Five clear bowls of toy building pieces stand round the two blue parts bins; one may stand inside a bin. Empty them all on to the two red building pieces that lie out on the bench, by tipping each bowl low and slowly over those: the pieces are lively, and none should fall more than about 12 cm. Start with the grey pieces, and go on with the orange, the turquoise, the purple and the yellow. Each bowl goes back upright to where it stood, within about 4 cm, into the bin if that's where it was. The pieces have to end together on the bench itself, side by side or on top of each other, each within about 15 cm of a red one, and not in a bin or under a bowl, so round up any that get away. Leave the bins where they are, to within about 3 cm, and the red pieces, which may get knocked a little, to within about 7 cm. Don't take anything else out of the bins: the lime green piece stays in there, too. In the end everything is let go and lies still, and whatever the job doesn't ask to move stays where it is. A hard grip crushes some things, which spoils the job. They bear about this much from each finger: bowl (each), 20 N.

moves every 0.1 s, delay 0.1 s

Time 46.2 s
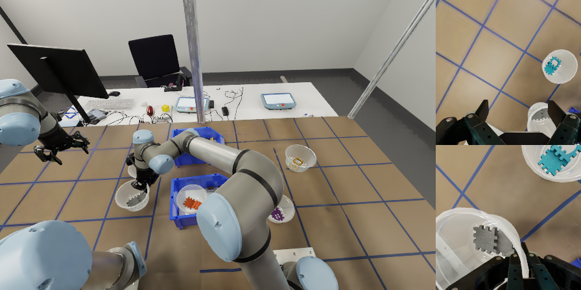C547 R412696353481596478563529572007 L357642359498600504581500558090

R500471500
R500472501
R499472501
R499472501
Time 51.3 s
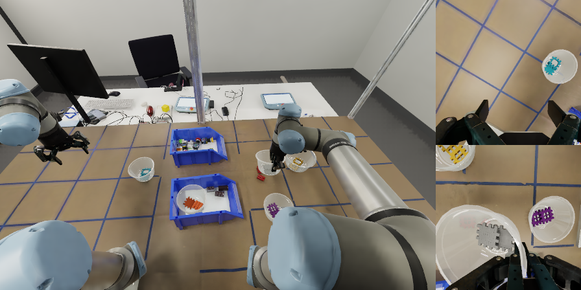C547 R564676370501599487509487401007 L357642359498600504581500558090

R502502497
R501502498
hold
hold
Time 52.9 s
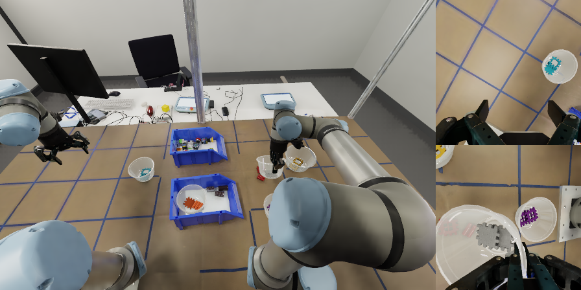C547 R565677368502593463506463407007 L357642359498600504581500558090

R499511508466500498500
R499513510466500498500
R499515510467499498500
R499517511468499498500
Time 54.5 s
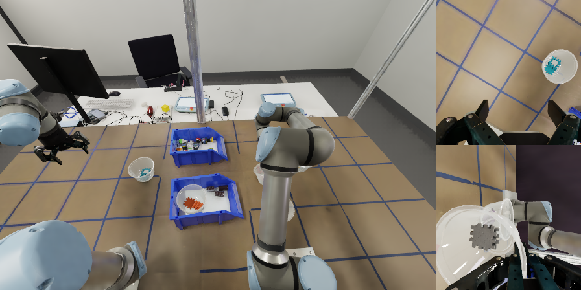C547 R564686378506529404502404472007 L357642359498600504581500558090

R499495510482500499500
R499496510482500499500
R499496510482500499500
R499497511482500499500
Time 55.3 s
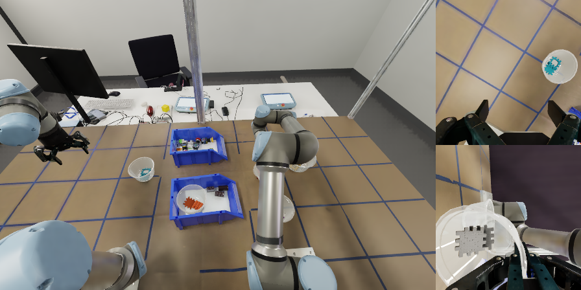C547 R564684383506499400500400501007 L357642359498600504581500558090

R499491512480500499500
R499490512480500499500
R499486509485500499500
R499483506490500499500
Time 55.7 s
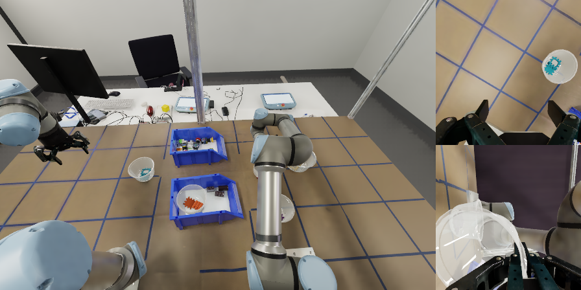C547 R564682385506483402499401517007 L357642359498600504581500558090

R499481502498500500500
R499479498504500500500
R499481496507500500500
R499482492514500501500
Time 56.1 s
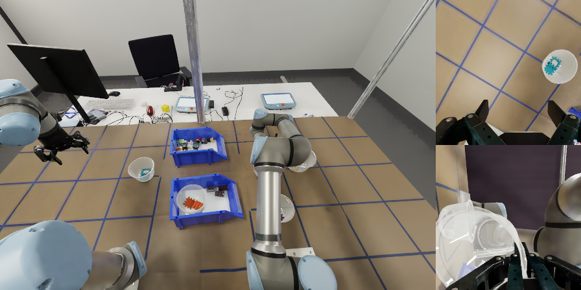C547 R564678386506479402499402521007 L357642359498600504581500558090

R500486488520500501500
R500490485526500502500
R501492483529500502500
R501495482531500502500
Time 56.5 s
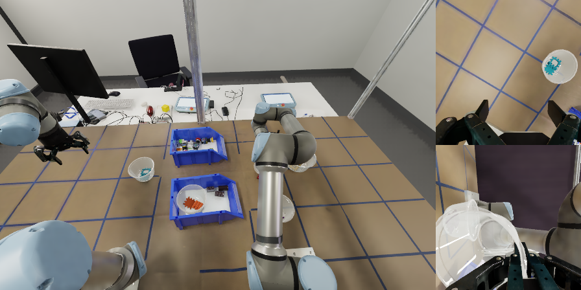C547 R563674383506494400500400506007 L357642359498600504581500558090

R501497482532500502500
R502500482533500502500
R501502482533500502500
R501503482533500502500
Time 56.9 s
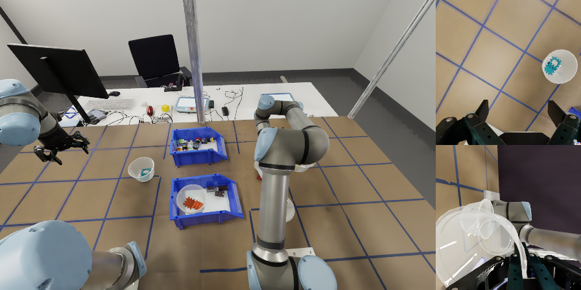C547 R564674379506520402502402480007 L357642359498600504581500558090

R501504483533500502500
R501500484533500502500
R501497485533500502500
R501495486532500502500
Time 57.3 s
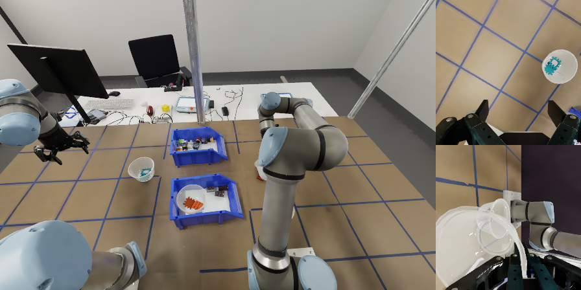C547 R564674375506546412503411454007 L357642359498600504581500558090

R501494487530500501500
R500495490525500501500
R500496491524500501500
R500498492524500501500
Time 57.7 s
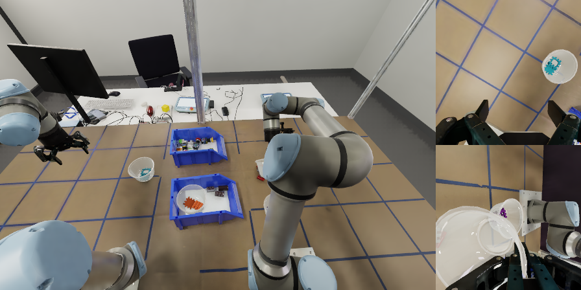C547 R564673372505567426505426433007 L357642359498600504581500558090

R500499493521500501500
R500500494522500502500
R500501494522500502500
R500501495521500502500
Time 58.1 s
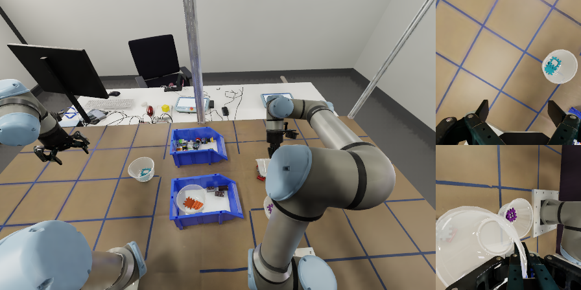C547 R564673370505580440505440420007 L357642359498600504581500558090

R500502495521500501500
R500503496519500501500
R500503496518501501500
R500503497517500501500
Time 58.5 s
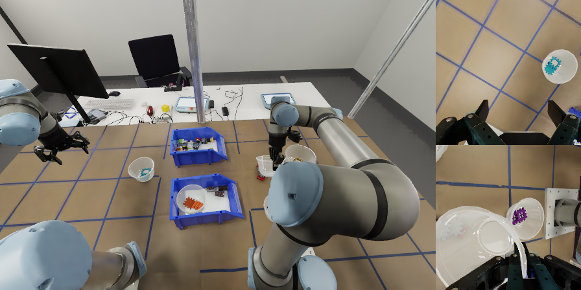C547 R564673369504589454506454411007 L357642359498600504581500558090

R500503498515500501500
R500503498514500501500
R500504499512500501500
R500504499512500501500
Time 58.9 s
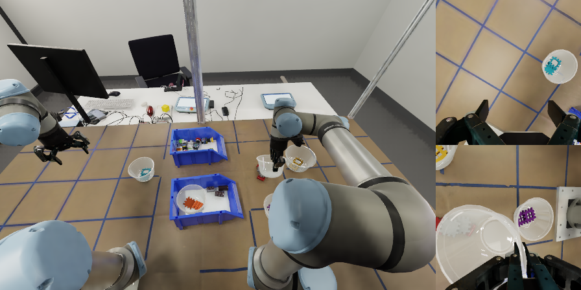C547 R564674368503594467506466406007 L357642359498600504581500558090

R500504499511500501500
R500504499511500501500
R500504499510500501500
R500504499510500501500
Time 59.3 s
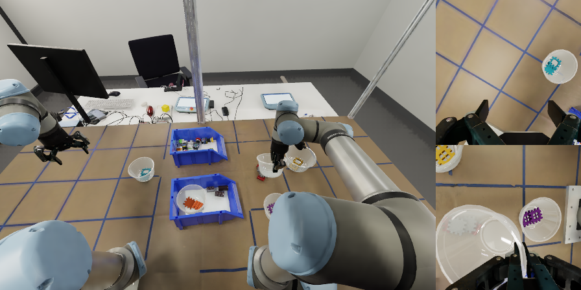C547 R564675368502597476507476403007 L357642359498600504581500558090

R500504500510500501500
R500503500509500501500
R500502500507500501500
R500501500504500500500
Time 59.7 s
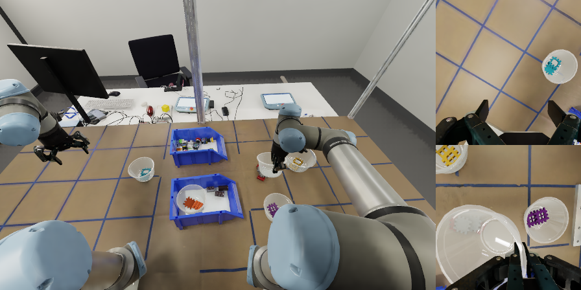C547 R565676368501599484507484402007 L357642359498600504581500558090

hold
hold
hold
hold
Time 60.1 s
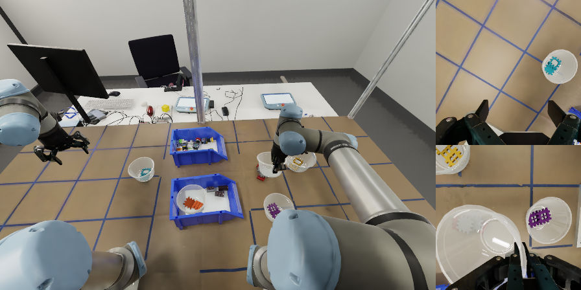C547 R565676368501599486507486401007 L357642359498600504581500558090

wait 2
R497500502500499501500
R489498508501494502500
R476496516501486503500
R458494527502476505500
R439492536503465507500
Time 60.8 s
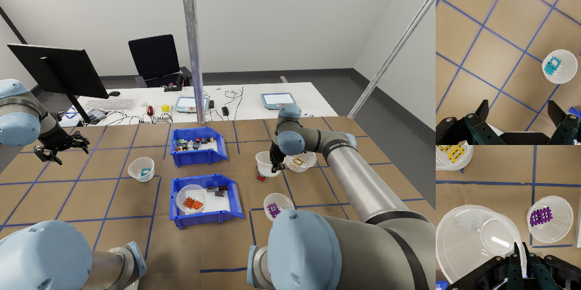C547 R562676369501599487512487402007 L357642359498600504581500558090

R418490543503456509500
R397489546504447511500
R376490545504440513500
R399492534503452510500
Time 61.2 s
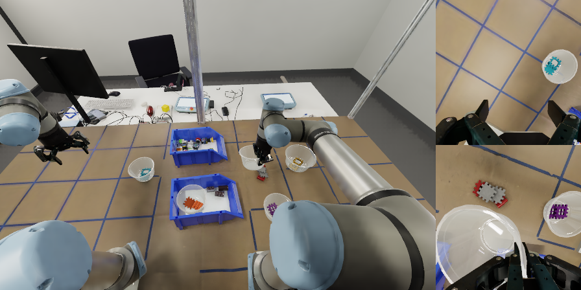C547 R544674379498599489545491411007 L357642359498600504581500558090

R384494528503447511500
R369495520504443512500
R393497513503454510500
R373498505503447511500
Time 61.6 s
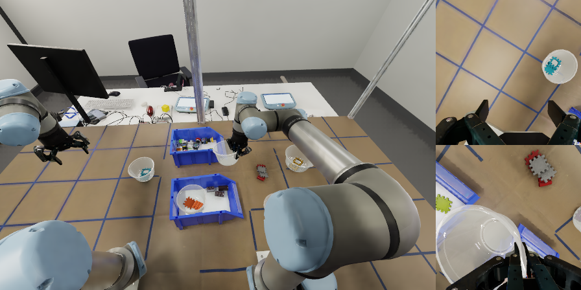C547 R516672386493599490580499439007 L357642359498600504581500558090

R358500495504443513500
R384501493503454510500
R367503481503448512500
R357505469504444513500
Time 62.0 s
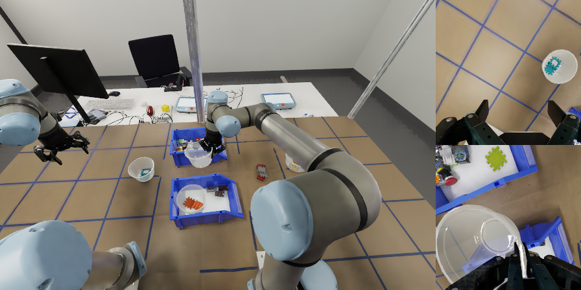C547 R486672386489599489597509479007 L357642359498600504581500558090

R385504472503455510500
R375506459503452511500
R373507448503451512500
R399506456502461509500
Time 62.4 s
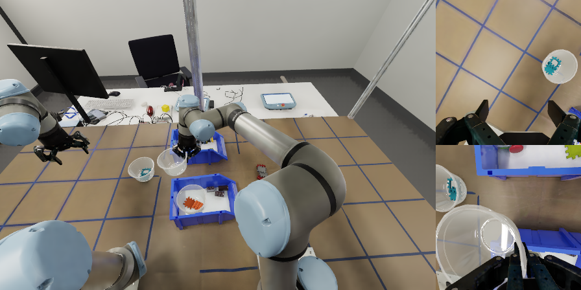C547 R456673379485598486596518520007 L357642359498600504581500558090

R397508448502459510500
R401508443502460510500
R405509440502461510500
R416508443502466509500
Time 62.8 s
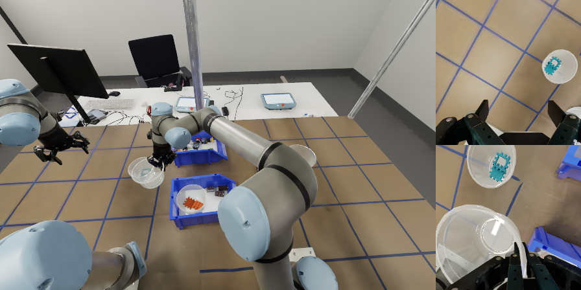C547 R431674366482597482582525552007 L357642359498600504581500558090

R436507454501474507500
R458505469501483505500
R475503482500490503500
R487502491500495501500
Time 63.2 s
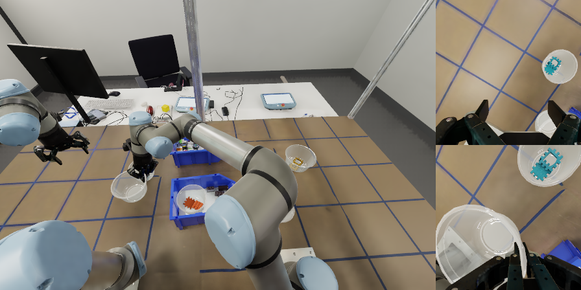C547 R414676355481596479566529570007 L357642359498600504581500558090

R493501496
R497501498
R498501499
hold
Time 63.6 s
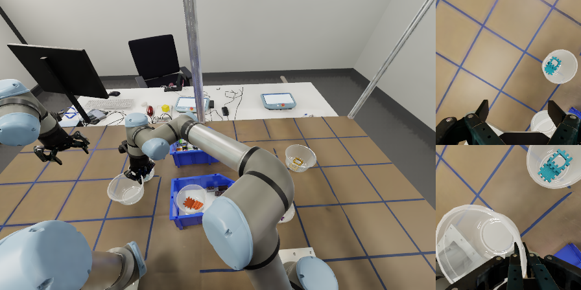C547 R412676353481596478563529572007 L357642359498600504581500558090

hold
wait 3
R501506500
R501512501
R501518501
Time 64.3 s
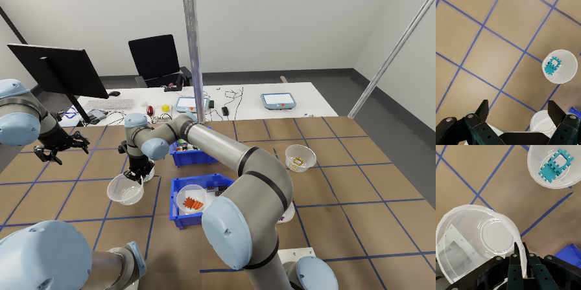C547 R412676353481596478563529572007 L357642359498600504581500558090

R502522501
R502524501
R502525502
R502526502
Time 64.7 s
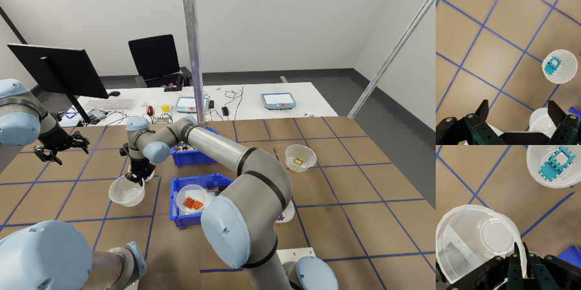C547 R412681353481596478563529572007 L357642359498600504581500558090

R502523502
R502523502
R502523501
R502524501
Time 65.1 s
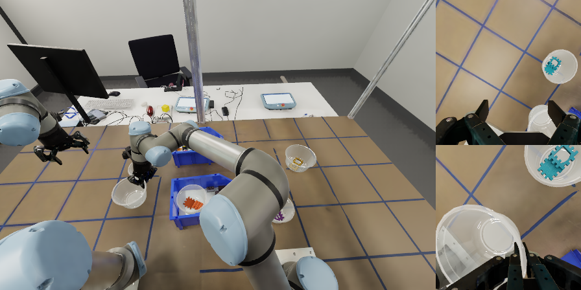C547 R412687353481596478563529572007 L357642359498600504581500558090

R502525501
R502525502
R502526502
R502526502
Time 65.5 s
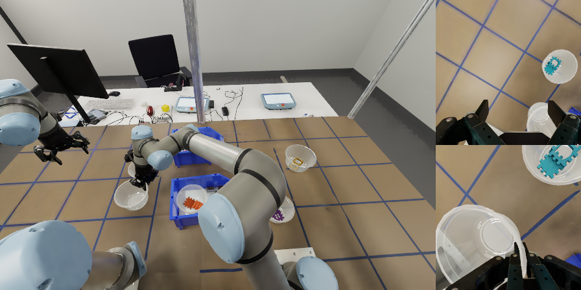C547 R412692353481596478563529572007 L357642359498600504581500558090

R502523502
R502522501
R502523501
R502524501
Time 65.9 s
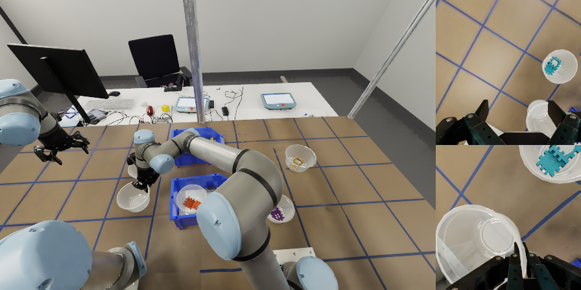C547 R412698354481596478563529572007 L357642359498600504581500558090

R503525502
R503525502
R503525502
R502526502
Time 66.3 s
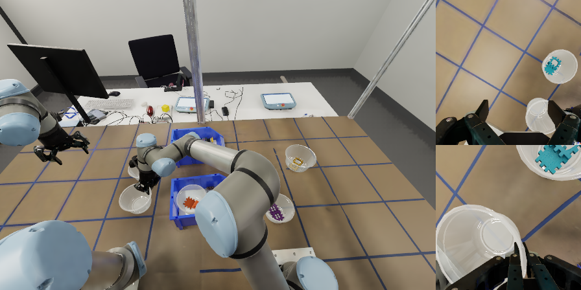C547 R413703354481596478563529572007 L357642359498600504581500558090

R502523501
R501519500
R501516500
R500514499
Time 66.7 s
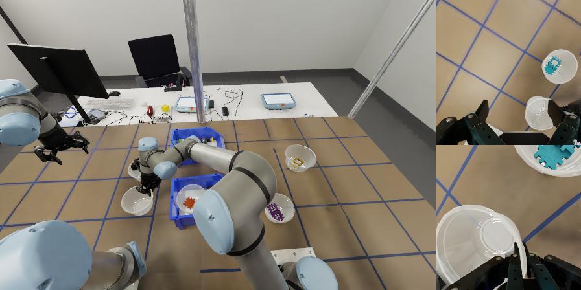C547 R413709354481596478563529572007 L357642359498600504581500558090

R500513499
R500511499500500500527
R500508499500500500527
R500504499500500500527
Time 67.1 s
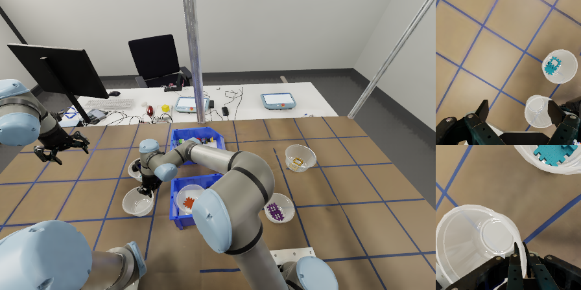C547 R413712354481596478563529572007 L357642359498600504581500558090

R501501499500500500527
R502494501500500500511
R503488502
R505482504
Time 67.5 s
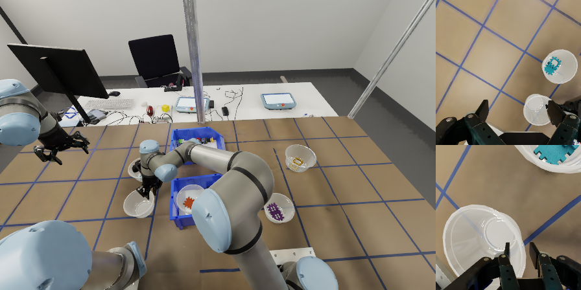C547 R413712354481596478563529572034 L357642359498600504581500558090

R505477506
R505474507
R505473507
R505473507
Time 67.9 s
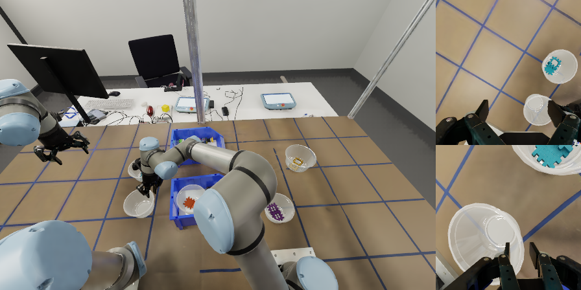C547 R414708355481596478563529572034 L357642359498600504581500558090

R505475507
R505475507
R505475507
R505474507
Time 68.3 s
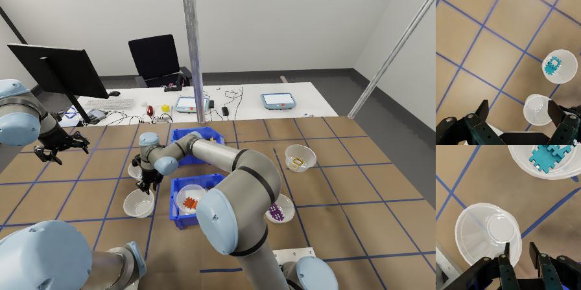C547 R415703356481596478563529572034 L357642359498600504581500558090

R505474507
R505473507
R506473507
R506473507
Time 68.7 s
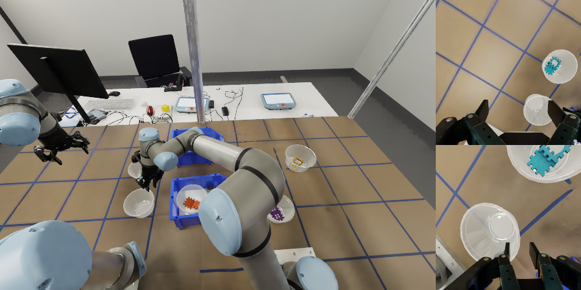C547 R416697358481596478563529572034 L357642359498600504581500558090

R505475507
R504481505
R503487504
R502491503
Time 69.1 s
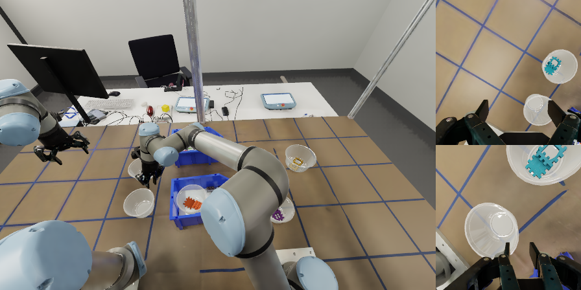C547 R417692359481596478563529572034 L357642359498600504581500558090

R501494502
R501495502
R500496501
R500498501
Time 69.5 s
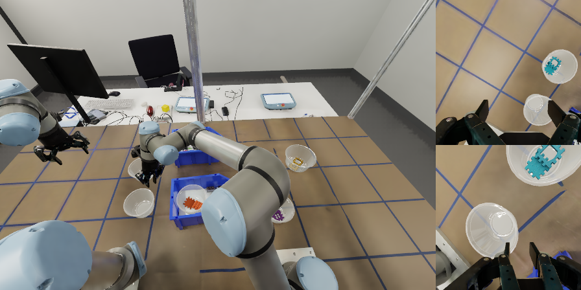C547 R418691359481596478563529572034 L357642359498600504581500558090

hold
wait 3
R505499501500501500500
R520493504500505500500
R542485507500511500500
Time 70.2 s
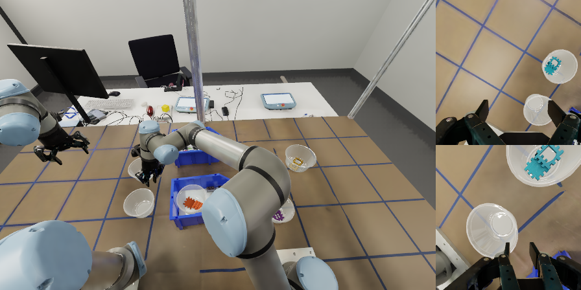C547 R418690360481596478563529572034 L357642359498600504581500558090

R568478508500518500500
R593473506500525500500
R613472500500530500500
R627475491500534500500
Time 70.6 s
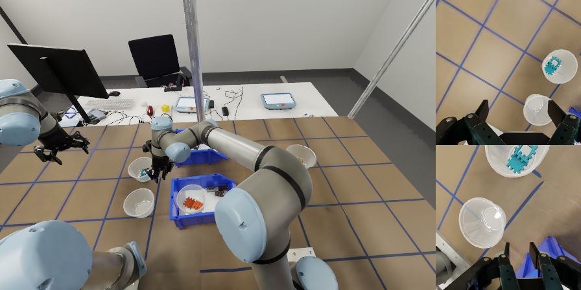C547 R432685362478596481572529563034 L357642359498600504581500558090

R600483489500527500500
R602489480499529500500
R599496472499529500500
R600502465499531500500
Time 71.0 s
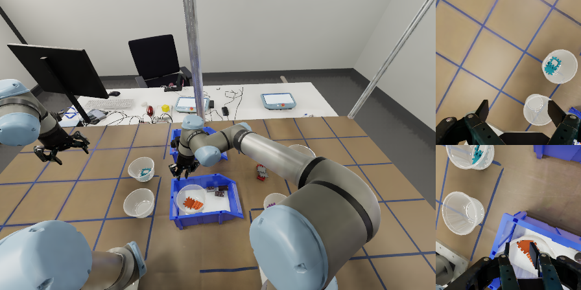C547 R459679360474596488586529543034 L357642359498600504581500558090

R595508461499530500500
R581512462500526500500
R560512468500520500500
R538510478500513500500
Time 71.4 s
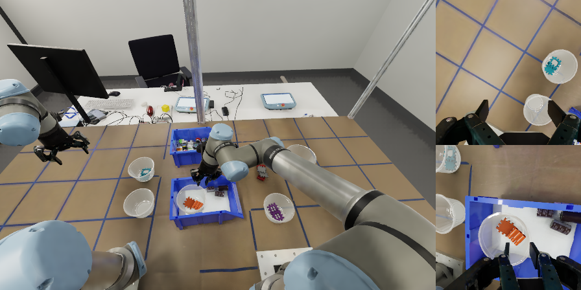C547 R482680352472596494593529521034 L357642359498600504581500558090

R522507486500508500500
R511504492500504500500
R505503496
R503502498
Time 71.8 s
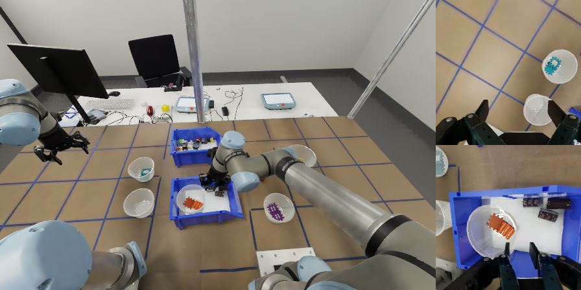C547 R489682348471596497595529513034 L357642359498600504581500558090

R501502498
R501501499
hold
hold
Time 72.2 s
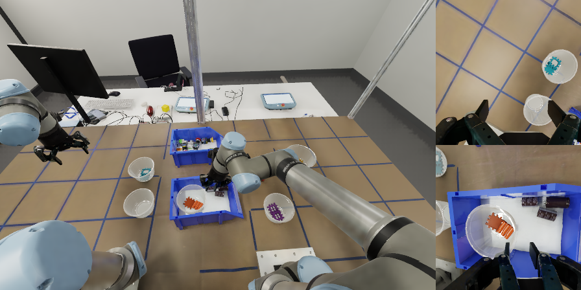C547 R490682348471596497595529512034 L357642359498600504581500558090

hold
R498506500
R496512499
R494517499
R493521499
R493521499
R493522499
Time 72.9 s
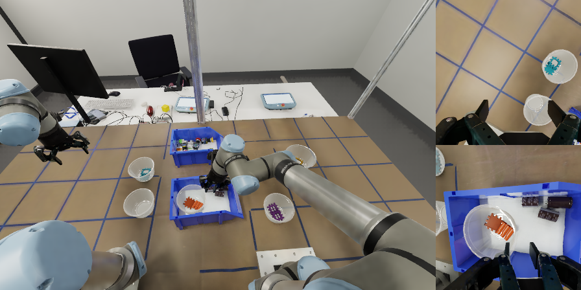C547 R488686348471596497595529512034 L357642359498600504581500558090

R492523498
R492523498
R492524498
R492523498
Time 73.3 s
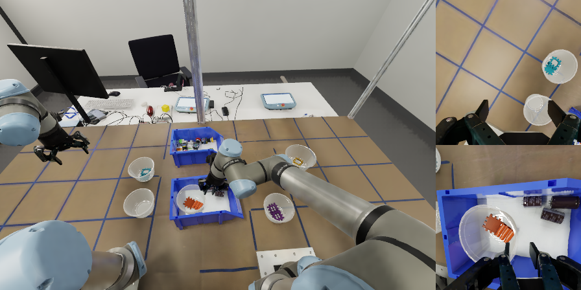C547 R487691347471596497595529512034 L357642359498600504581500558090

R492523499
R492523499
R492523499
R493524499
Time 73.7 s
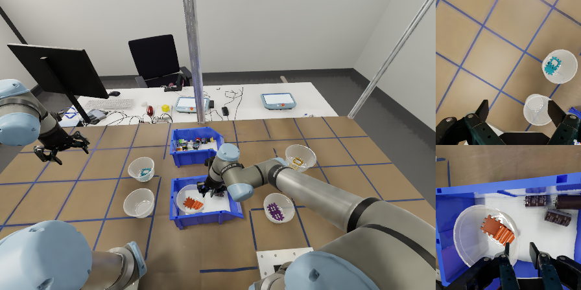C547 R485696347471596497595529512034 L357642359498600504581500558090

R493521499
R493521499
R493522499
R493523498
